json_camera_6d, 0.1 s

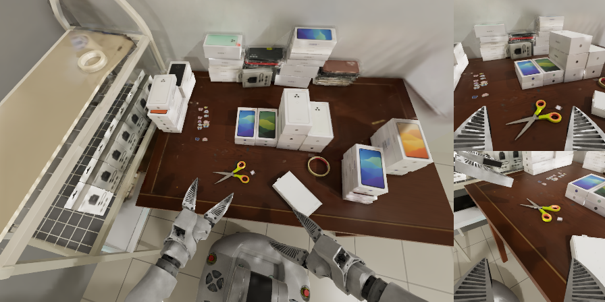R 182 247 600, -51 -18 84, 70 -66 27, 119. L -44 126 624, 38 -59 71, 92 34 -21, 118. Base. Camera 756, -7 -44 -90
{"right": {"position": [0.182, 0.247, 0.600], "rotation": [-0.508, -0.726, -0.464, 0.697, -0.663, 0.274], "gripper": 0.119}, "left": {"position": [-0.044, 0.126, 0.624], "rotation": [0.118, -0.735, -0.668, 0.917, 0.339, -0.212], "gripper": 0.118}, "base": [0.000, 0.000, 0.000]}

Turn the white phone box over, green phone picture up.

{"right": {"position": [0.182, 0.246, 0.600], "rotation": [-0.508, -0.726, -0.464, 0.697, -0.663, 0.274], "gripper": 0.119}, "left": {"position": [-0.044, 0.126, 0.624], "rotation": [0.118, -0.735, -0.668, 0.917, 0.339, -0.211], "gripper": 0.119}, "base": [0.010, -0.002, -0.011]}
